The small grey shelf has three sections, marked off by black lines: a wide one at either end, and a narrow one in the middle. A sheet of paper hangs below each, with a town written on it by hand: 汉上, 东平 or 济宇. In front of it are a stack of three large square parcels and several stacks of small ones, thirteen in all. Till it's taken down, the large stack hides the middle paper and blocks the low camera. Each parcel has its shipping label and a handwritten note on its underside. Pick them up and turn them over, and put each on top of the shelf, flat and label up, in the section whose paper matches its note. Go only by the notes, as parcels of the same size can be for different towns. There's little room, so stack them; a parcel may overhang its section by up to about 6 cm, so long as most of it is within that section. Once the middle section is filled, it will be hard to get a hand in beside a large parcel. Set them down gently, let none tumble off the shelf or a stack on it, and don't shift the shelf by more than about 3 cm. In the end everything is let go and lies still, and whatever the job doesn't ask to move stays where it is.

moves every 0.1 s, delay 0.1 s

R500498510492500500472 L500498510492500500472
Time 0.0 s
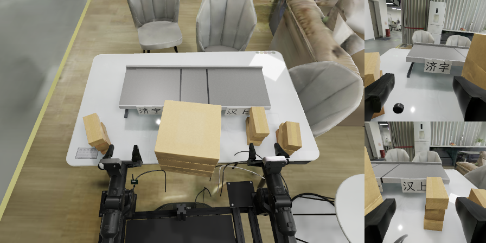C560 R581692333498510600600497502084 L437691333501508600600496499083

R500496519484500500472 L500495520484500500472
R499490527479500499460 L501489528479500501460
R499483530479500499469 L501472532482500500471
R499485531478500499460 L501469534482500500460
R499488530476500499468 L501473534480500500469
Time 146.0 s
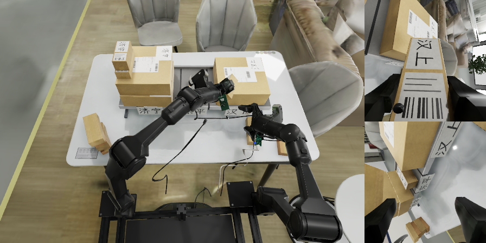C560 R560678356457562565534578448083 L540656375563554555566425499062

R517533516499489476500 L505499527522505512490
R519533516499488476500 L505498527522505512490
R521532517500488475500 L505497526522505512490
R523530519501487475500 L505496526523505512490
R525529519501487475500 L505496526523505512490
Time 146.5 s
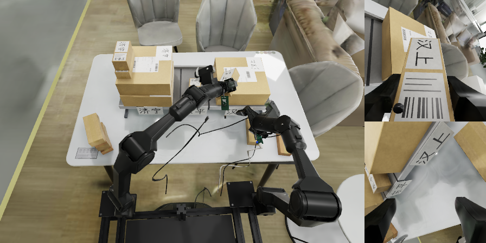C560 R565691360466578553562561451083 L543660386560550563576439476062

R526529520502487475500 L504495525523506512490
R527528520502486475500 L505496525523506512490
R529528520502486475500 L505495524523505512490
R531527519502485475500 L506495523523505512490
R532526519502485475500 L506496522523505512490
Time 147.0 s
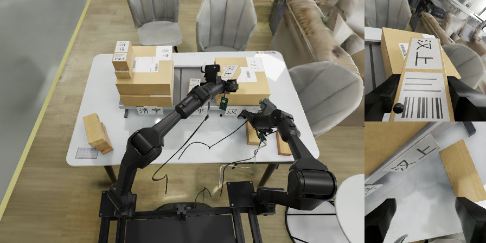C560 R574704365480588543584538462083 L546665396558544569581461457062

R524516515503488481500 L503491514517504508490
R523513515503489483500 L503490512516504507490
R523512514504489484500 L502487511516504507490
R523513514504489483500 L503486512516504507490
R520508512504491486500 L501484508513503505490
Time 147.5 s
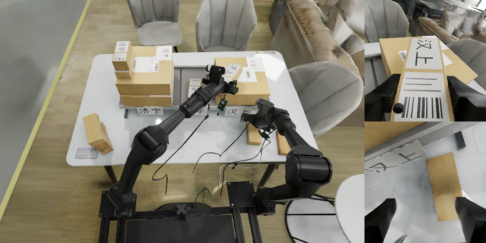C560 R581712368491593537594519473083 L549671402557540571582480446062

R518505511504491488500 L501484506512503504490
R516504511505491489500 L500483505512502503490
R516504511505491489500 L500481505512502502490
R515503511505492490500 L500481504511502502490
R515503510504493490500 L500481503510502502490
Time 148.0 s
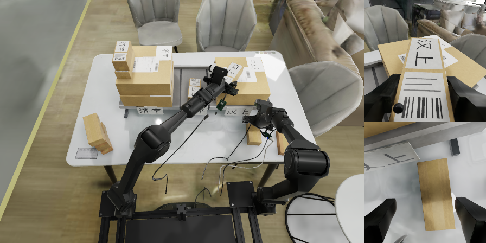C560 R585716369497594534598510481083 L550674405557538573581490442062

R514502510505493490500 L500480503510502502490
R514502510505492490500 L500480503510502502490
R512500509505493492500 L499479502509502501490
R510498508505494493500 L498478501508502500490
R508496507506495494500 L498476499507501499490
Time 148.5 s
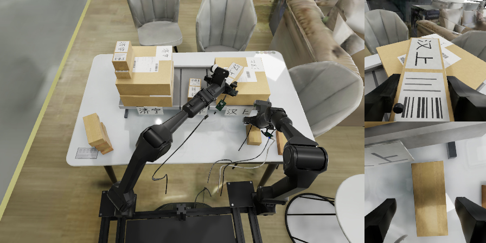C560 R588719370501594533599504485083 L551676407557537573580496440062

R508495507506496495500 L498475498506501498490
R507495507506496495500 L498475498506501497490
R507495507506496495500 L498475498506501498490
R505496505505497496500 L498478498505501498490
R504498502503498497500 L498482498504500499490
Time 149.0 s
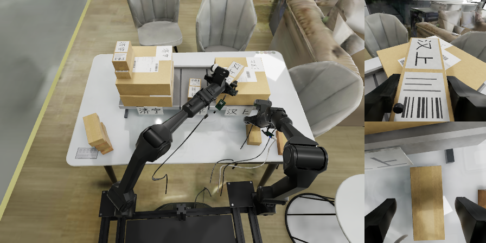C560 R589718372503593536599502488083 L551674408558535574579498439062

R502498500 L498487499
R501498500 L499493499
hold
hold
L500502500
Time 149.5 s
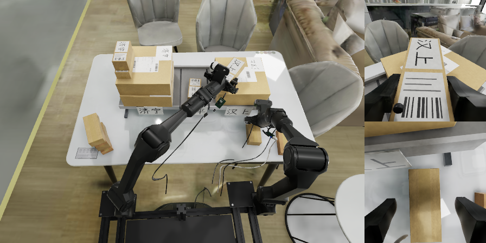C560 R590718372504593538599500489083 L550669407558532575579500439062

L500502500
L500502500
hold
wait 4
R499514505 L501507502495500503490
R499527511 L502513503491500507490
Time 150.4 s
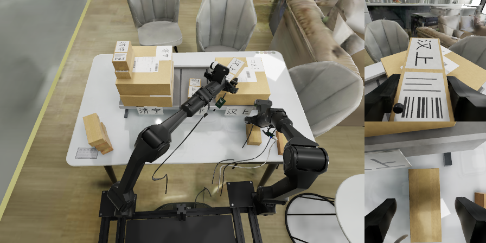C560 R590718372504592538599500489083 L550669408558532575579500439062

R499539513499499501500 L502519503488500510490
R499544511 L503527501486500511490
R498535507 L502530501489500509490
R498525505 L501529500492500506490
R498514503 L501523499496500503490
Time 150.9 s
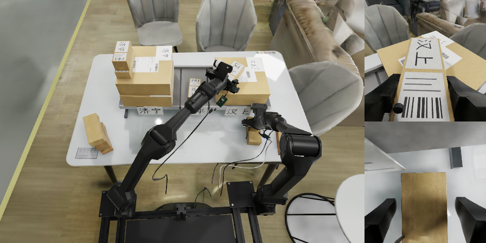C560 R590731376504593537600499491083 L552674408554546571579500439062

R498508501 L501516499498500502490
R498504500500500501468 L501510499
R498503500500500501468 L500502500
R498503499499500501481 L499502500
R498503499499501501490 L499502499
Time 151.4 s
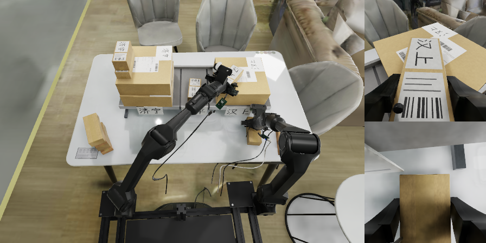C560 R590733377504592538600500491062 L551679408553548570579500439062

R498503499499501501490 L499502499
R499503499499501500490
R499502499 L499502500499500500523
L500502500499500500523
R500495496 L500501500499500500515
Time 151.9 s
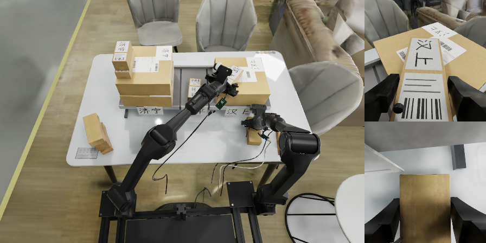C560 R590733377504592538600500490062 L551679408553549570579501439075

R500489492
R493480486499503504490 L497496496
R487472480500506508490 L494490492
R481468480501509512490 L488477492499498497500
R477469481501510515490 L484467495499497493500
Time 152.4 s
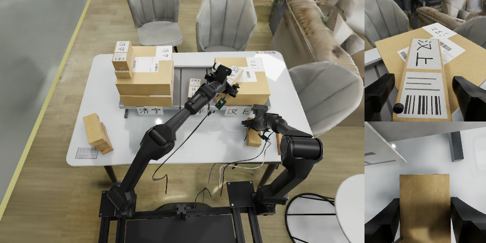C560 R589730374502593537599503487062 L551678408553549569579501439083

R482477486500507511490 L487474497499497493500
R480480487500506512490 L485474502499496491500
R477480487500507513490 L484474505498494488500
R478481488500507513490 L486476506498495488500
R476481489501507514490 L485471507499494486500
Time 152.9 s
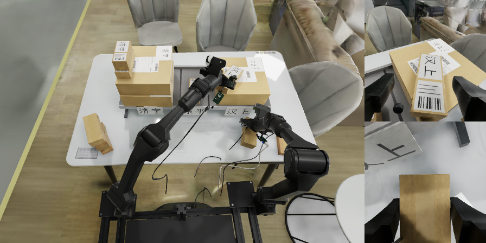C560 R581720368490592538594521473062 L544663407554542573583491445083

R475481490501506515490 L484468508499494484500
R475481491501506515490 L484468509499494484500
R474480493501506515490 L482465509500495483500
R473480494501506515490 L481462508501495482500
R473481495501506515490 L482462507501495482500
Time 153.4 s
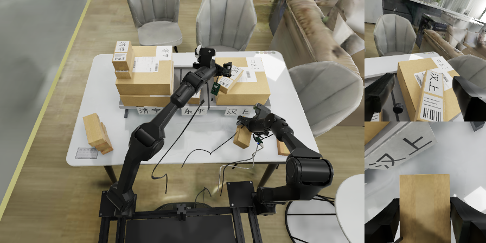C560 R572714365479588541586537464062 L537651411554533578584474453083

R470478496501507517490 L481462503500495482500
R468476497501508519490 L481463500498496481500
R474480497501506516490 L486472500498497485500
R472479497501506517490 L489480493494498486500
R469476498501507519490 L491486486490499487500
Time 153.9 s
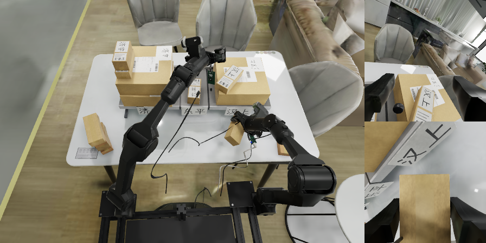C560 R563708365468583546573553457062 L529637412553522582580456460083

R466470498501508522490 L494499475483500489500
R465466498502509524490 L498511466478501491500
R467466498502509524490 L500521461475501494500
R469466498502509523490 L503526458474502495500
R478473499502507518490 L505525469480502497500
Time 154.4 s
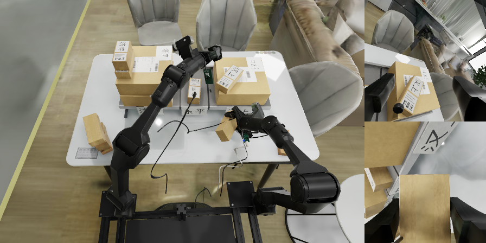C560 R551698364453571553550570449062 L523631399555530578572436474083

R480472499502507517490 L501523470480501497500
R479470498502507518490 L498522468479501496500
R482472499502506516490 L499522473481500497500
R482470498502505517490 L497518471481500495500
R482469497502505519490 L494517469480499494500
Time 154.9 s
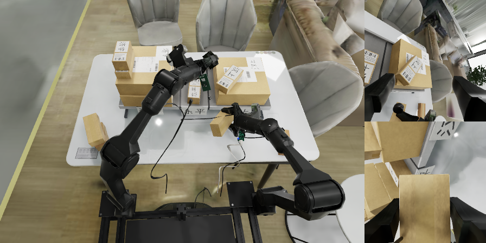C560 R544689364446560559529579446062 L519632385557542571566426491083

R483471497502505517490 L496519473481500496500
R484468497502505518490 L496519470480500495500
R485465497502506519490 L497520468478500494500
R486468497502504517490 L499522473479499495500
R487465497502505518490 L504523471478500494500
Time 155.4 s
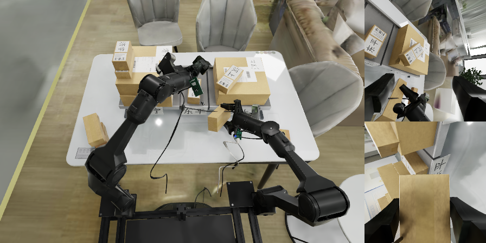C560 R540680364442547566507584446062 L512629370560548564557418508083

R487461496502505520490 L507526467476500494500
R489466496502504517490 L511528476479501496500
R490466496502503517490 L515529477479501496500
R491466496502502516490 L518531479479501496500
R491466495502502516490 L520532478479502496500
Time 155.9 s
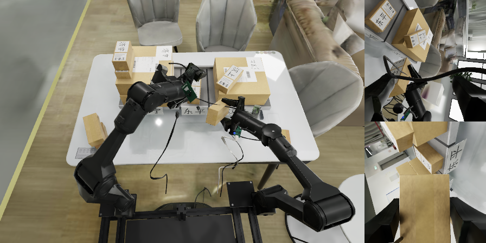C560 R538671364441536572487584448062 L510628358564552557547415525083

R492472495502500513490 L519530487483502499500
R492473495502500511490 L519530490485502500500
R492475495502499510490 L519530492485502501500
R491475494502498510490 L519530492485502501500
R491475494503498509490 L518529493486502502500
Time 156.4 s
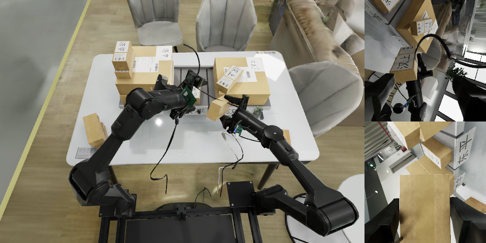C560 R538665363442528577471581449062 L512630349568553550538416538083

R492476495503497508490 L518529494487502502500
R492477495503497508490 L518530495487502502500
R491477495503497508490 L518529495487502502500
R491477494503497508490 L518529495488502503500
R491479494503497506490 L518527498489503503500
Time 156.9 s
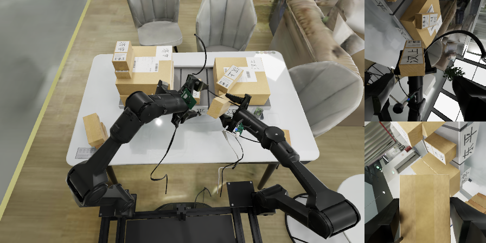C560 R538661363443524578464578449062 L513631345570554546535417545083

R491481495503496504490 L517527501491503504500
R491483495503495503490 L516527503492503505500
R491484495504494503490 L515528504492502505500
R490485495504494502490 L515527504492502505500
R490485494504494502490 L516527505492502505500
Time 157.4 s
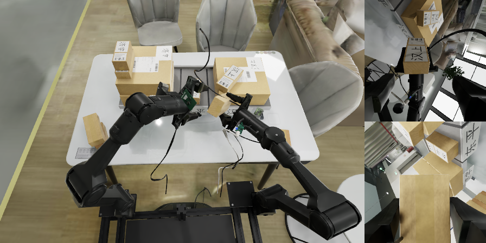C560 R538660363443523579460577450062 L513631344571554545534418546083

R491487495503495502490 L514524505493502505500
R493491496502496501490 L511520504495502504500
R496495497501497501490 L506511502497501502500
R498498498 L502504500
hold
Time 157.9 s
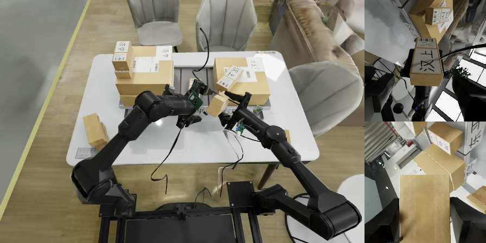C560 R535656362439519577462578450062 L517638345569560540538423551083

hold
R501501501
hold
hold
hold
hold
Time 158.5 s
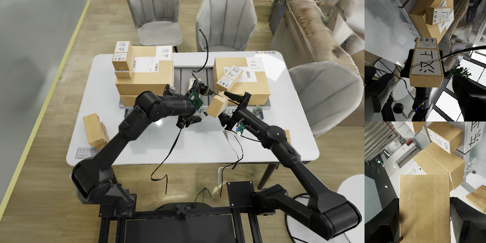C560 R535656361438519576462578450062 L517638345569560539538423551083

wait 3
L507502503
L514505506501502499500
L521510510
L524513514
L523513513
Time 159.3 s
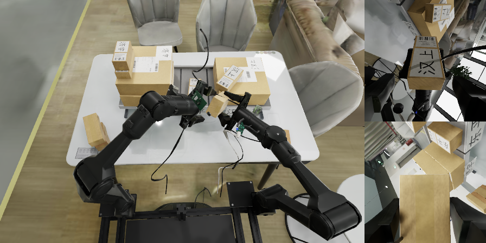C560 R535656361438519576462578450062 L521640346570560538539423550083

L519511511
L514508509
L510505508
L508504507
L507503507
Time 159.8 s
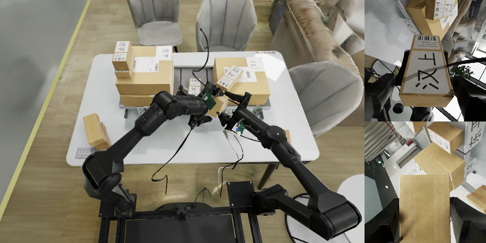C560 R535656362438519577462578450062 L527645349571560537539423550083

L507503506
L507503506
L506502506
L503500505501499499468
L501498504501499499468
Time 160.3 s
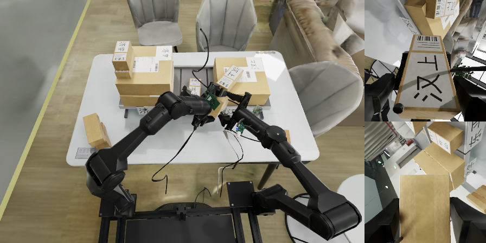C560 R535656362438519576462578450062 L530648351571561537540423551077

L499496503502499499481
L498498501501500500490
L499498501501500500490
L499498502501500500490
L499498501
L498498501
L499498501
L499498501
L499498501
hold
R501500501500501500523
R501500501500501499523
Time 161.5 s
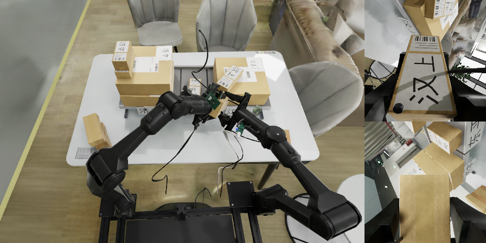C560 R535656361438519576462578450065 L531648351571560537539423550062

R506498495501500499515
R508495489
R515496482503498496500
R518499478503497492500
R522505481503498486500 L500499505502500501490
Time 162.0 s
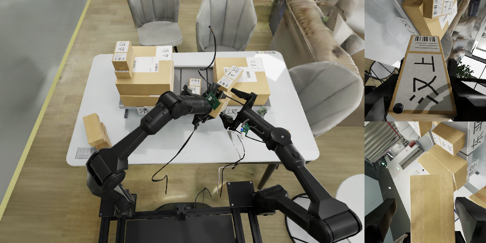C560 R540653360441517579460579453083 L531647351571560537540422549062

R524511485503498482500 L500499509506501503490
R526519491501499477500 L501496518513502506490
R527522496501499475500 L501494524519503508490
R527526502499499474500 L501492529523504510490
R528528507498498474500 L501490531524504510490
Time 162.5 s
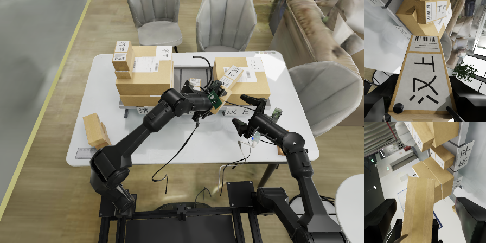C560 R550657354445530578483587455083 L531647356569560542546420539062

R527534511495496475500 L502488532525504510490
R525540515493495476500 L502487531525504509490
R518532513494496483500 L501488522519503506490
R517533513493495485500 L502487521518503506490
R518537515492493485500 L502486523519503507490
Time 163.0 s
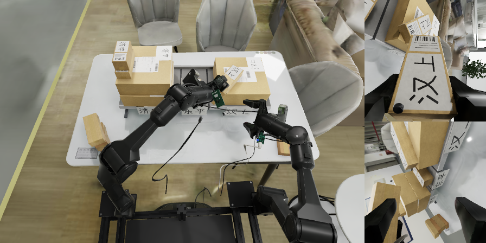C560 R560668356452550572513585449083 L533647367564557551559420515062

R516531513494494487500 L502485521518503505490
R518534511493493486500 L502486522519503506490
R521536510492492485500 L503485523521503507490
R519532508493492488500 L502484520519503506490
R522532506494492487500 L503484521520503506490
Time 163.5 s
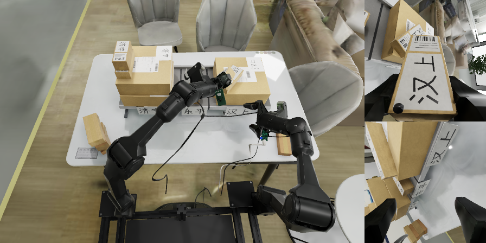C560 R567681360457566562534575444083 L535647375562554557567426497062

R526532505494491486500 L503484522521503507490
R523528504495492487500 L502483520520503505490
R526528503494491486500 L502484520520503506490
R530528502494490485500 L503483521521503507490
R528526502494491486500 L503482519520503506490
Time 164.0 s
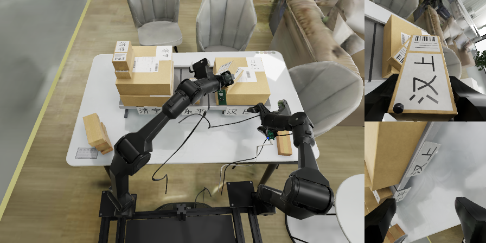C560 R577691362464577552553563443083 L538649383560549562573435480062

R530526500494491486500 L503483519521503506490
R533527498493490486500 L503483520521503507490
R531525497494490487500 L503481518521503506490
R533525497493490486500 L503481518521503507490
R534525496493489485500 L504481518522503507490
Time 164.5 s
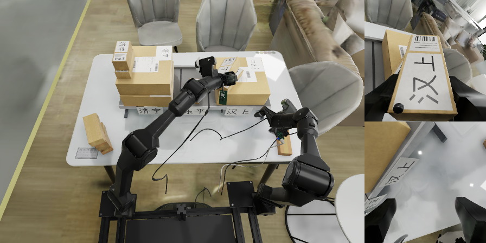C560 R590700362473587542569547446083 L541652391559545567579449465062

R533523496493490486500 L503479516521503506490
R535524496493489486500 L504480516521503506490
R538524496493489485500 L504480516522504507490
R537522497494489485500 L504479514521504506490
R539521497494489485500 L505480514522504507490
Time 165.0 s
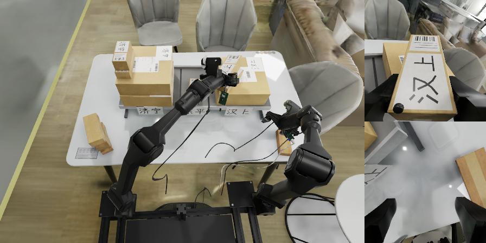C560 R604708361484594530583529453083 L545657399558541571582466453062

R539519498495489485500 L505479513522504506490
R538518498495489485500 L505477511521503506490
R527513498497492489500 L501473507518503503490
R523510498497493490500 L500471504516502502490
R521509498497493491500 L500468503516502501490
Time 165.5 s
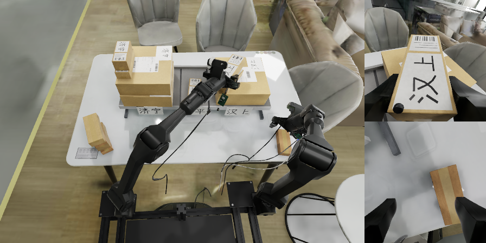C560 R616715361495597522591514461083 L549664404557537573582484444062

R521508498497493491500 L500468502515502500490
R519507497498493492500 L499468501514502500490
R516506497499494493500 L499467500513502499490
R514505498499495493500 L498465499513502499490
R513504498499495493500 L498464499513502499490
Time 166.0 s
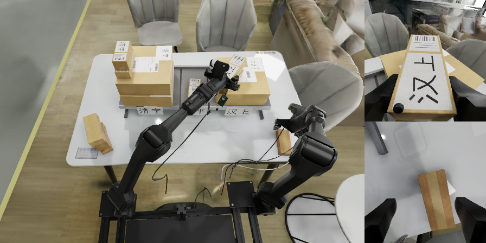C560 R622717360499598519594507467083 L551666407557535574581491442062

R513503498499495493500 L498463499513502499490
R513503498499495493500 L497463499513502498490
R511503498499496494500 L497463498512502498490
R508502499499497495500 L496462497511501497490
R506500499500497496500 L496463496510501497490
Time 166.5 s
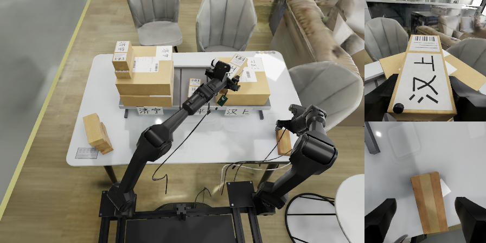C560 R625719360502599517595503470083 L551667408558534574580496440062

R505499499500497496500 L495462496509501496490
R504499498500498496500 L495462496509501496490
R504500498500498497500 L496462495509501496490
R503500498500498497500 L496465495508501496490
R501500498 L496471496506500497490
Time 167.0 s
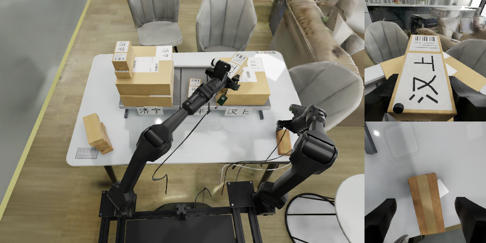C560 R626719360504598517596501471083 L551664408559530575579498439062

R500500498 L497483497503500498490
L499495499
L500503501
L501505501
L501504501
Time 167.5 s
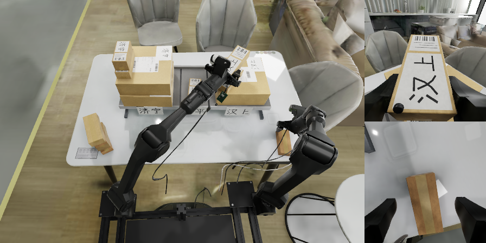C560 R627719360505598517596500472083 L550657407560525576579499439062

L501504500
L501504501
L501504501
L500504501
L500503500
L500502500
L500502500
R500506500504496499500 L500512500495500504490
R499512499508492498500 L500522500491500507490
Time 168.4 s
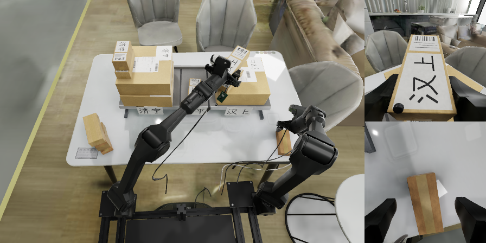C560 R626719360505598517596500473083 L551657408559525576579499439062

R500520500511489498500 L500530499488499510490
R500525502512489498500 L500533498487499510490
R502529505509493499500 L500528498490500507490
R503531507506498499500 L499522499494500504490
R504527506 L500514499
